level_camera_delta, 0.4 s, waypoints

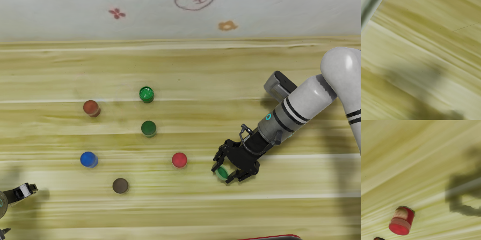R 93 784 77, -55 71 -45, 77 22 -59, 34. L -329 775 23, -8 99 13, 86 0 51, 46. Camera 863, 0 97 23, 100 0 0

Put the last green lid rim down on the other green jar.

R459386532432559554489 L500500500500500500501
